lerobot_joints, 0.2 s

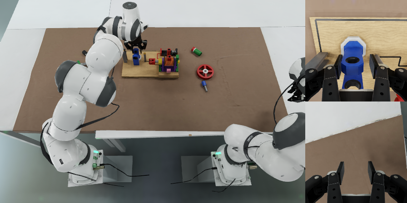R joints -24 -29 -23 -148 -13 121 70, 269 -708 141, 1 -1 -100, -96 29 -1, 47. L joints -66 33 42 -90 -24 117 -12, 620 123 85, 1 -1 -100, -2 -100 1, 49. Camera -179 1 1049, 42 2 -91, 0 -100 -2
{"right_j1.pos": -24.3, "right_j2.pos": -28.7, "right_j3.pos": -22.8, "right_j4.pos": -148.2, "right_j5.pos": -12.7, "right_j6.pos": 120.9, "right_j7.pos": 70.1, "right_grip.pos": 53, "left_j1.pos": -65.6, "left_j2.pos": 33.5, "left_j3.pos": 41.6, "left_j4.pos": -90.3, "left_j5.pos": -24.0, "left_j6.pos": 116.9, "left_j7.pos": -11.7, "left_grip.pos": 56}

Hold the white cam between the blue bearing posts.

{"right_j1.pos": -24.3, "right_j2.pos": -28.7, "right_j3.pos": -22.8, "right_j4.pos": -148.2, "right_j5.pos": -12.7, "right_j6.pos": 120.9, "right_j7.pos": 70.1, "right_grip.pos": 53, "left_j1.pos": -65.4, "left_j2.pos": 33.1, "left_j3.pos": 41.6, "left_j4.pos": -90.8, "left_j5.pos": -23.8, "left_j6.pos": 117.1, "left_j7.pos": -11.0, "left_grip.pos": 55}
